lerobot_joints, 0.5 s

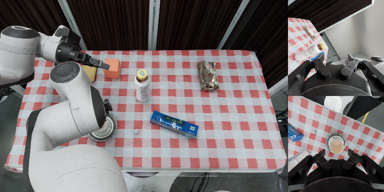R joints -69 -28 114 -125 36 132 137, 373 155 146, -1 1 -100, -35 94 1, 82. L joints 18 27 -7 -108 -64 74 28, 515 107 289, -31 -95 -5, -41 8 91, 85. Camera 136 -34 858, 42 0 -91, 0 -100 0
{"right_j1.pos": -68.6, "right_j2.pos": -27.7, "right_j3.pos": 113.7, "right_j4.pos": -125.0, "right_j5.pos": 35.7, "right_j6.pos": 131.6, "right_j7.pos": 137.0, "right_grip.pos": 97, "left_j1.pos": 18.1, "left_j2.pos": 27.4, "left_j3.pos": -7.2, "left_j4.pos": -107.8, "left_j5.pos": -64.0, "left_j6.pos": 73.9, "left_j7.pos": 28.4, "left_grip.pos": 100}

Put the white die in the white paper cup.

{"right_j1.pos": -61.6, "right_j2.pos": -19.9, "right_j3.pos": 104.7, "right_j4.pos": -142.4, "right_j5.pos": 34.6, "right_j6.pos": 143.2, "right_j7.pos": 127.5, "right_grip.pos": 47, "left_j1.pos": 18.1, "left_j2.pos": 27.4, "left_j3.pos": -7.2, "left_j4.pos": -107.8, "left_j5.pos": -64.0, "left_j6.pos": 73.9, "left_j7.pos": 28.4, "left_grip.pos": 100}
